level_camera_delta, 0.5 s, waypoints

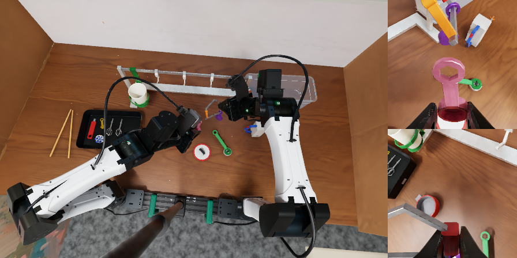R 106 606 307, -59 71 39, 78 36 52, 12. L 13 628 223, 69 59 42, 61 -16 -78, 22. Camera 871, 1 94 34, 100 -1 0

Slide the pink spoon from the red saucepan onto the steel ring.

R500500500500500500488 L507499504501500500478
